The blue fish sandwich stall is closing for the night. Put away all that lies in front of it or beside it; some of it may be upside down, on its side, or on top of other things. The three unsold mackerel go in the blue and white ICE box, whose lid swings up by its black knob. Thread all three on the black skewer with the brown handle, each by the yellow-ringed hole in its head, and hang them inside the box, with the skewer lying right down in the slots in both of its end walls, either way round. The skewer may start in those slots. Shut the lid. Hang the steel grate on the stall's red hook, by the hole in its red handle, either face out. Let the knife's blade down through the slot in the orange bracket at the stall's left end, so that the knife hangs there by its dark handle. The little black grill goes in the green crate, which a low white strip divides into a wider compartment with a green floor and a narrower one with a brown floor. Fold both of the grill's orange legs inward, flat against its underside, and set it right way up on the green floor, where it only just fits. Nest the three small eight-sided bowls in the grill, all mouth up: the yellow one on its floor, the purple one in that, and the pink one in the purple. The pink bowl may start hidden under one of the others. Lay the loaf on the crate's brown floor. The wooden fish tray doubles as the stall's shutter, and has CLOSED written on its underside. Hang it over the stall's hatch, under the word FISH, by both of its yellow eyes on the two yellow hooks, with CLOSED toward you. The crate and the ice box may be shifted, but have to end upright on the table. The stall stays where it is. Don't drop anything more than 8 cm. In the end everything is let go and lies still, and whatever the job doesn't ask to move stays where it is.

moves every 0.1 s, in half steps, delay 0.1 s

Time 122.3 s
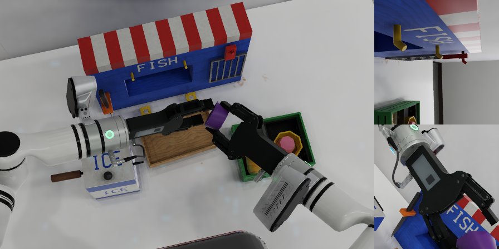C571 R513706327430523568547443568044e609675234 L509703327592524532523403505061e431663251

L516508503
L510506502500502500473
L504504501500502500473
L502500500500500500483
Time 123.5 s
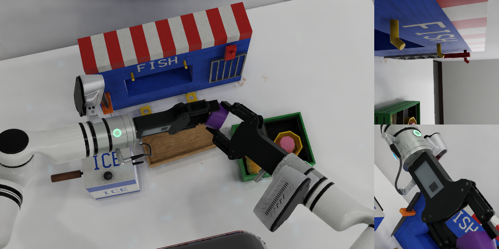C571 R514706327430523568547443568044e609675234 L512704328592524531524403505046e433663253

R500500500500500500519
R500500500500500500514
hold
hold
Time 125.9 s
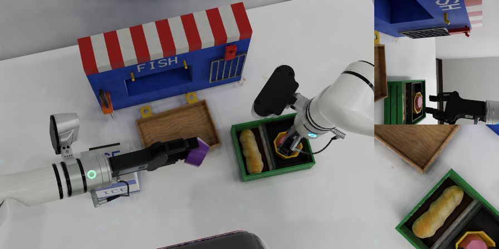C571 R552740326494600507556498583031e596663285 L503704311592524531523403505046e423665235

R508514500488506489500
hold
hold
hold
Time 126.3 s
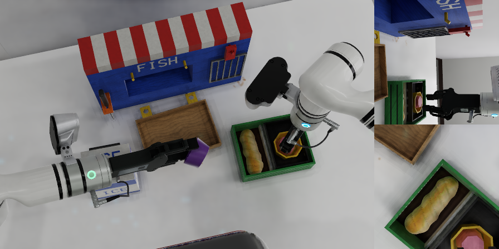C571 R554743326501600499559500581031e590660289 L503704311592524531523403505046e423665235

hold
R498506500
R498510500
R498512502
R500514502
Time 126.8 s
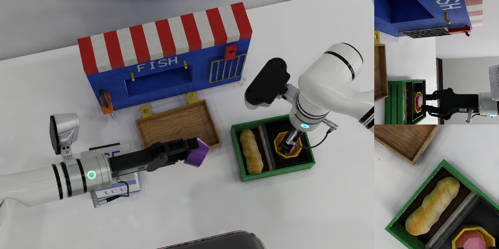C571 R553744326501600499559500580031e589660289 L503704311592524531523403505046e423665235

R500508500
hold
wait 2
R500506500
R500510500502498500500
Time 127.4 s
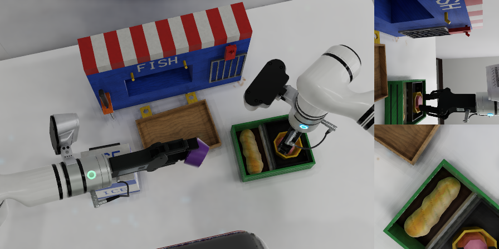C571 R553745326501600499559500581031e589661289 L503704311592524531523403505046e423665235

R502512500
R502512498
R502512498
R502514498
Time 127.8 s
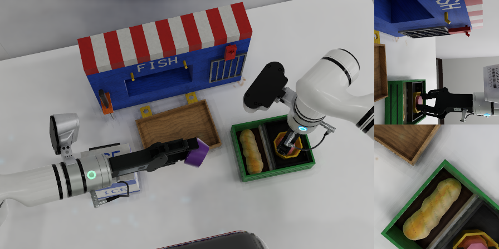C571 R553747326500600500558500581031e589661288 L503704311592524531523403505046e423665235

R502510500
R500500500
R500500500
hold
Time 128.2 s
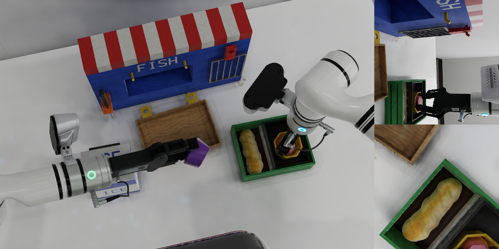C571 R553748326500600500558500581031e588662288 L503704311592524531523403505046e423665235

hold
R500500500500500500489
R500500500500500500489
R500500500500500500490
R500500500500500500490
R500500500500500500490
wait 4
R500474500 L521512507513504513490
R500448500 L542526513527508525490
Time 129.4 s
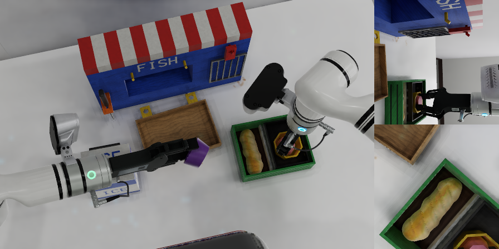C571 R553748326501600499558500581031e590662288 L503705311592525531526403503046e424665235

R516440510508500512490 L571536522544514534490
R536446512514500521490 L589546526552518542490
R575462511521502535490 L596544528554524545490
R589470514526502547490 L594542531554526545490
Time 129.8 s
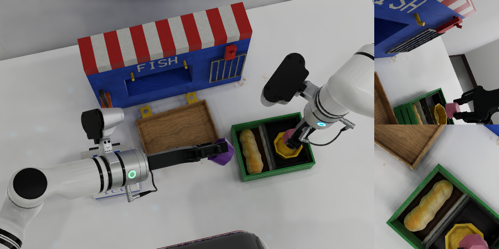C571 R556736328487599507557502582031e600661283 L517714315586541531549418471046e427666240

R602478510525506544490e602518363 L594542531553530547490
R586478509523506542490e561514380 L596540529551532546490
R563486504517506534490 L597538532550536544490
R552492503511506525490 L597540532549540546490
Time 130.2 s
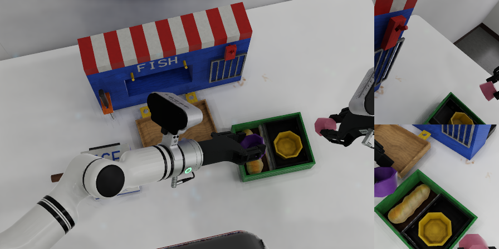C571 R572731331457587524555505583031e619664261 L534726321575558532562455435046e437663255

R526494502505504513490 L590536526542538542490
R513500499 L585528521535538534490
L566524515525528526490
L554518508516520520490
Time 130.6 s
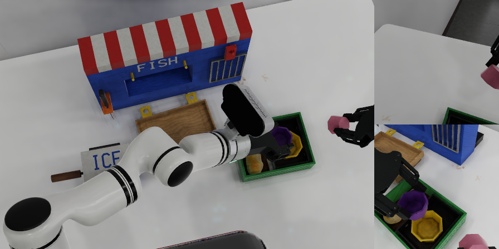C571 R577730331450582528557506582031e622664255 L549734326565569532550493413046e454659269

L531508501510510510490
L515500497
L504498499
L504498499
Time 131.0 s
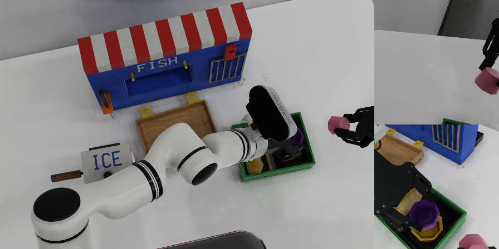C571 R577730331450582528557506582031e622664255 L554736327562572532545501410046e461657271

L504498499
L504498499
L504498499
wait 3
L502502498498500502490
L503506497495500505490
L500512498495500505490
L500514500
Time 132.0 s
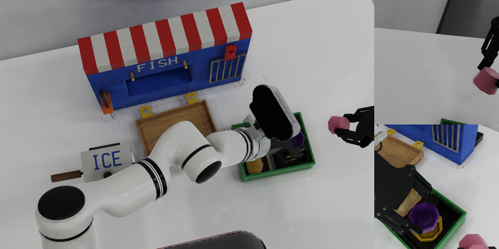C571 R577730331450582528557506582031e622664255 L555737327561573530544501410046e463657272

L498516500
L500514500
L500516500e505496503
L500514500e505494505
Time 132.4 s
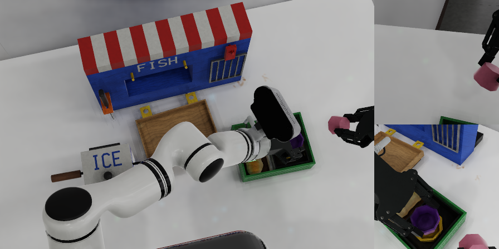C571 R577730331450582528557506582031e622664255 L555740326560574530544500410046e465658271

L500512502
L498514502
L498516498
L498516500
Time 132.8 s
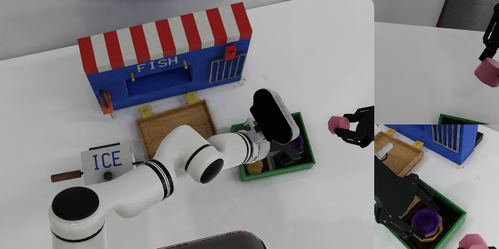C571 R577730331450582528557506582031e622664255 L555742326560574530544501410046e466658271

L500516500
L498514500
L498508500e503496503
L498504500e501494504
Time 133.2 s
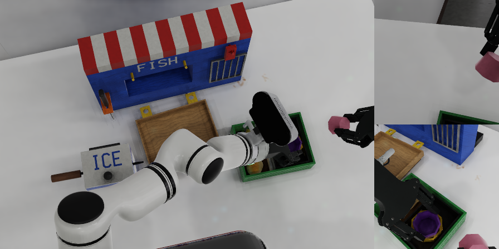C571 R577730331450582528557506582031e622664255 L555745326561574530544500410046e468659270

L497500503
L495500505
L495500503
L495500503
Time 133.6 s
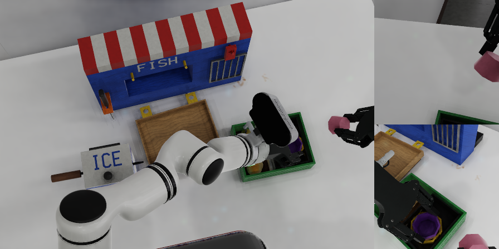C571 R577730331450582528557506582031e622664255 L555745326561574530544500410046e468659271

hold
hold
hold
L500500500500500500514
L500500500500500500508
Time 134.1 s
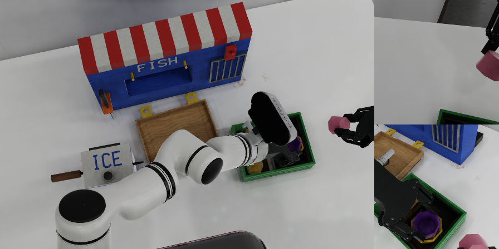C571 R577730331450582528557506582031e622664255 L555745326560574530544500410046e468658271

L500500500500500500505
hold
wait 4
L491476496
L481452492
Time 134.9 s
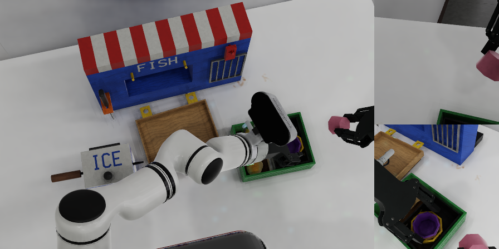C571 R577730331450582528557506582031e622664255 L555745326560574530544500410055e468658271

R475496494519502496490 L451438501490488490500
R447492488537504492490 L423438505476472478500
R410488474551500491490 L394446507459456471500
R394478479566496490490 L387446503452452465500
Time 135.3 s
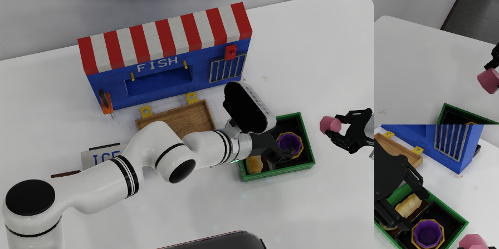C571 R570729330455578544557488581031e617669242 L545732324565570528555482418055e451653271

R382470480565488492490 L381448502447450464500
R388466487563486493490 L382450498445452463500
R391462492560480499490 L386450497442454465500
R396466489553478502490 L386450495440456464500
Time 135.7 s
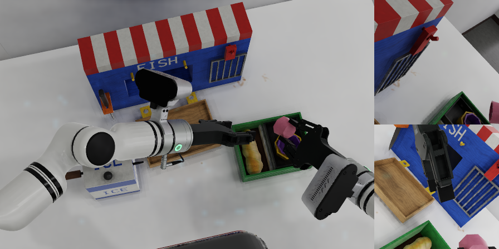C571 R545722326451552570544446571030e602674219 L523719324574562526566440455055e431652261

R402468490550472505490 L386448497440458464500
R395464493549466509490e596488657 L386448495438458466500
R403462501551464511490 L396450497441464469500
R390454498549460517490 L404454499447470470500
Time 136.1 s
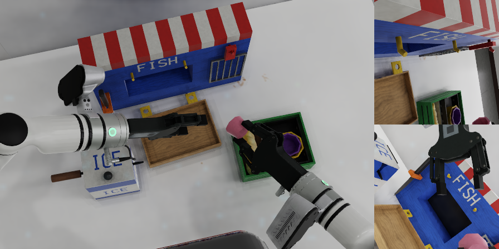C571 R525716324437526573536427558030e615671232 L504709323581554524555417502055e422649254

R396456497545460520490 L428464500460476477500
R398456496540462523490 L449470501471484483500
R419466494531472519490 L475482501485492493500
R436474492523478515490 L493494503
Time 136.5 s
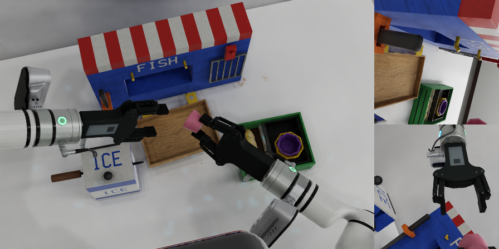C571 R503707324417492555536416541030e605674261 L488702323585547523537415538055e420646253

R464488494511488507490
R482494496504496501490
R495498497
R497500497
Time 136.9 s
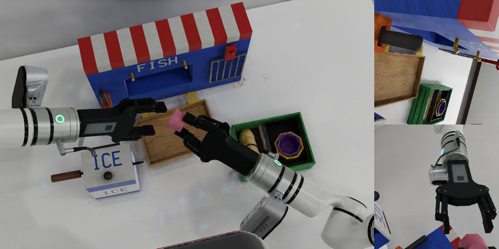C571 R498705323414484548537415538030e596675266 L488701323585547523536415538055e419645253

R497500497
R497500497
R497500497
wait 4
L511506507500502498500
L524512511
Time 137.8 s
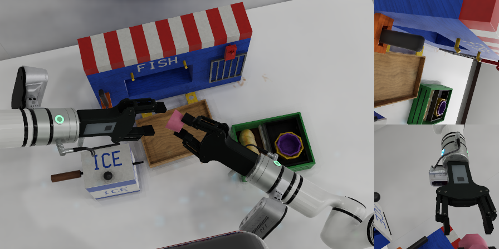C571 R497705323414484548537415538030e596675266 L488701323585547523536415538055e419645253

L529512508
L523510505
L517510506
L518508504
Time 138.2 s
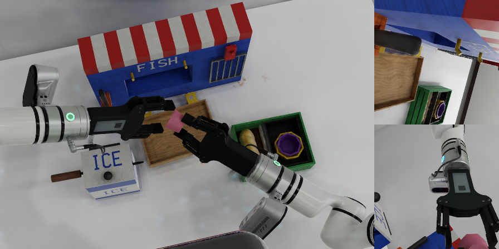C571 R497705323414484548537415538030e596675266 L492703325586546523536415538055e422647256

L512506503498502500470
L506504499498502500470
L504500499500502500481
L504500499500500500490
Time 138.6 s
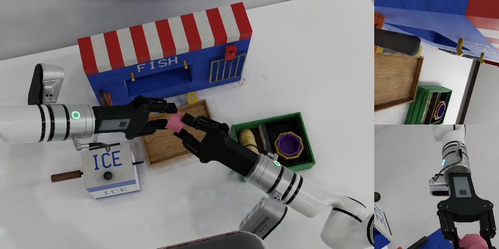C571 R497705323414484548537415538030e596675266 L493704326586546523535415539036e423648257

L504500499500500500490
L502500498500502498490
hold
hold
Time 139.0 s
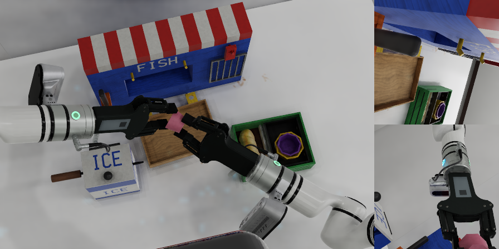C571 R497705323414484548536415537030e596675266 L493705326586546522535415539036e424648257

hold
hold
R500498500500500500514
R500498500500500500511
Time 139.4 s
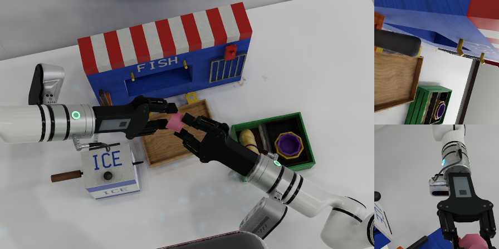C571 R497705323414484548537415538031e596675266 L493705326586546522535415539036e424648257

R500498500500500500507
R502502502
R502502502
hold
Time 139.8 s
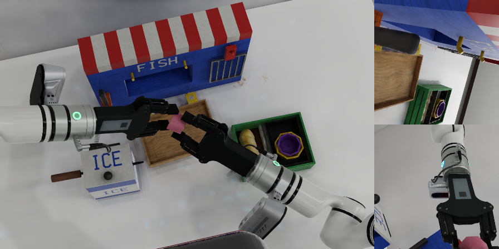C571 R497704322413484547537415538040e596675266 L494705325586546522535415538036e424648257

hold
hold
R525504487
R551510474
R577506468492494500500
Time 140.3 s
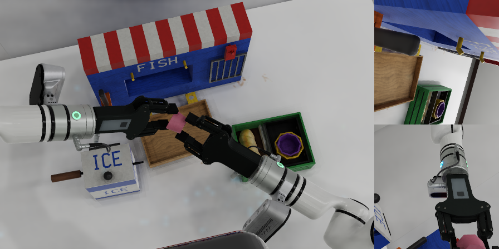C571 R500705321414484548537415537040e599674266 L494705326586546522535415538036e424648257

R589492469485488503500
R600482475481486502500 L527512500518508510490
R602478475475482501500 L553526500537518518490
R605474478475482501500 L581538495552528526490
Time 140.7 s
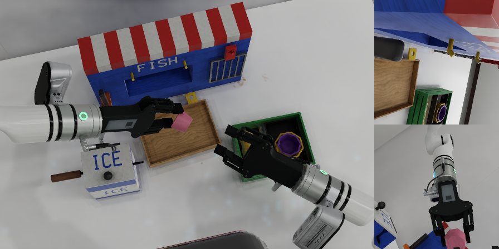C571 R515703315411486543535420549040e611669265 L496705326585547523538414533036e424648257

R607474479475482501500 L595550498561532532490
R604474476473482500500 L607546497562538532490
R601474477476482499500e548440498 L605546499560540534490
R601472479476484497500e538446496 L609542500560542534490
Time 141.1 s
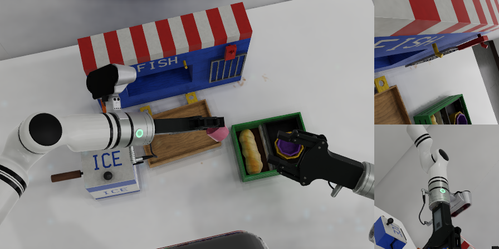C571 R539697310405493531528435571040e625654267 L516716326579556525561424479036e429653259

R604476476474486496500 L611542500560544534490
R595478478476486497500 L611542500560546534490
R582480479480486496500 L613540498558548535490
R561484485484490497500 L603538498550544534490
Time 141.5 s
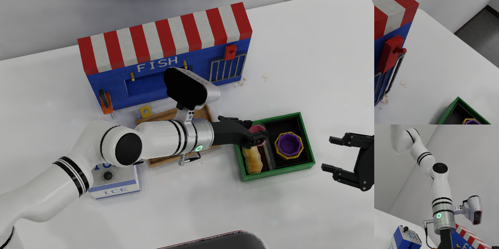C571 R559691305402499521519450584040e631645267 L537726326571565527562461432036e442654267

R545488490488492497500 L597532499546544531490
R522496495494496499500 L574526500536534522490
R504500499 L558518497525524516490
L527510498512512509490
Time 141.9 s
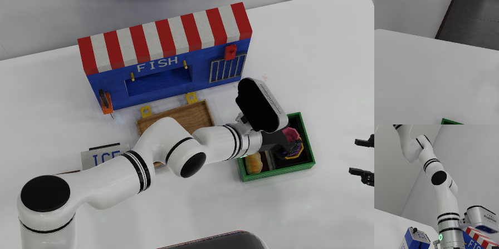C571 R567689304401501517515455588040e631644268 L554733327565570529546495411036e458652274

L513500497503506503490
hold
hold
hold
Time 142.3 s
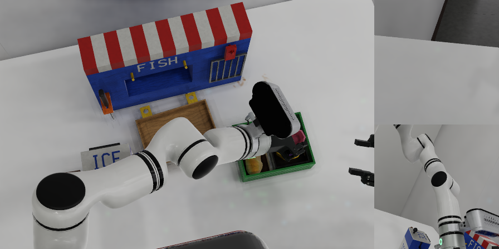C571 R567689304401501517515455588040e631644268 L556733326564571529542499409036e462652275

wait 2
L498506502500500498490
L496512501
L494514501501498496490
L498512500
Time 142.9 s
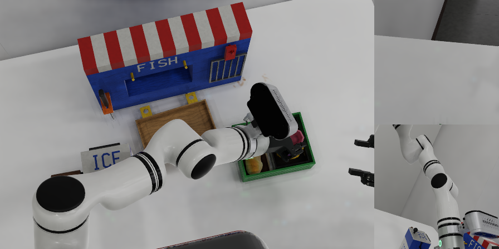C571 R567689304401501517515455588040e631644268 L556735326565570529541500409036e462653274

L498514500
L500510500
L500512500
L500514498
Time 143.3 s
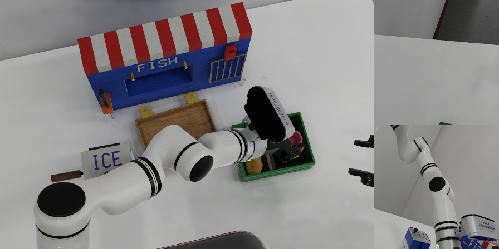C571 R567689303401501517515455588040e631644268 L555737327566569530541500409036e462656272

L501512496e508500502
L500512498e508500502
L499512504
L500510502
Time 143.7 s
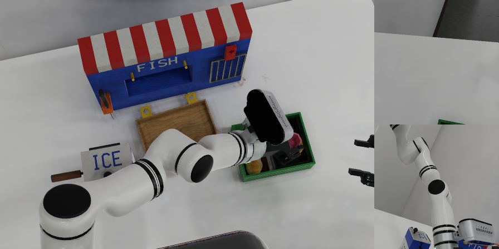C571 R567689303401501517515455588040e631644268 L555739327566569530541500409036e463657272

L501512496
L500514498
L498514498
L501514496
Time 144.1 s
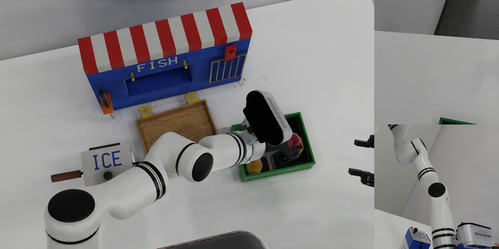C571 R567689303401501517515455588040e631644268 L555742327566569530542500409036e465659271

L500514498
L500512498
L498508498
L498504498
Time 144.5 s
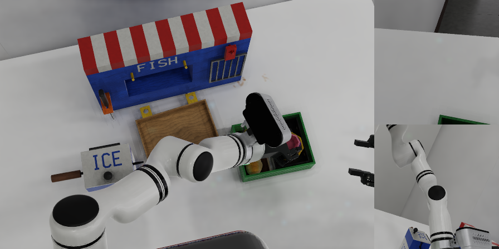C571 R567689303401501517515455588040e631644268 L556744327566569530542500409036e466660269

Le501492506
Le501492506
L500500500
hold
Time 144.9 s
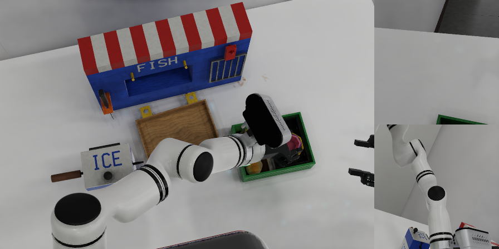C571 R567689303401501517515455588040e631644268 L556744326566569530542499409036e466660270

hold
hold
L500500500500500500514
L500500500500500500509
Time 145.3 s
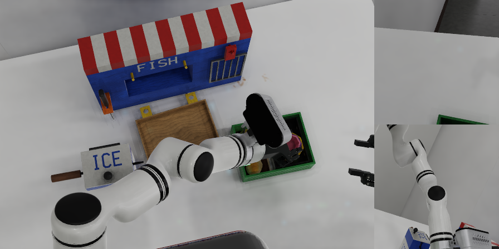C571 R567689303401501517515455588040e631644268 L556744326566569530542499409037e466660270

L500500500500500500505
hold
hold
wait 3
L488476497495502511500
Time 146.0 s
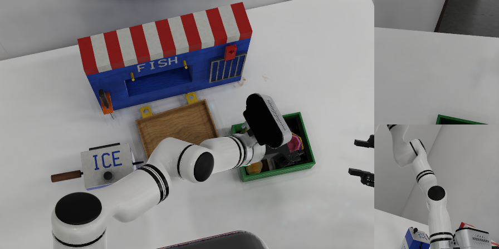C571 R567689303401501517515455588040e631644268 L556744326566569530542499409044e466660270

L475454494491502523500
L434452502497508532500
L399468502495508534500
L377490501491506533477
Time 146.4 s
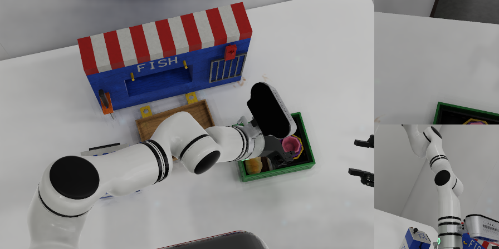C571 R567689303401501517515455588040e631644268 L550738324556579524542498409044e465644279

L374498497489504530477
L375510493490504526486
L377518493491506523500
L383524490489506520500
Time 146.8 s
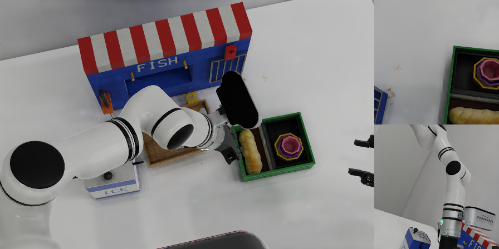C571 R567689303401501517515455588040e631644268 L522739322537592515536501407022e456634280

L391522492492504517500
L417516494493502511500
L434514493493502511500
L468508497497500505500
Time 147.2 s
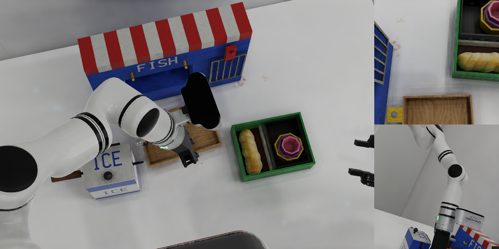C571 R567689303401501517515455588040e631644268 L502743321526596509531500405022e450634279

L492504498
hold
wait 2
L502520498
L504540501
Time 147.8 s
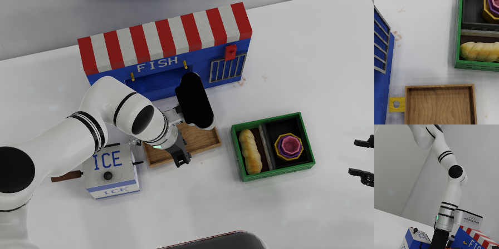C571 R567689303401501517515455588040e631644268 L499744321525596508531500405022e449635279

L507540497
L507532495
L507526497
L507522497
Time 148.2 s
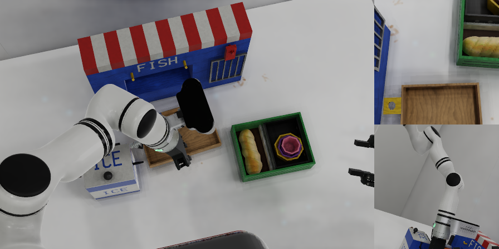C571 R567689303401501517515455588040e631644268 L500750321525597508531500405022e452640278

L507512497500498500478
L505504497500498500478
L502502498500500500489
hold
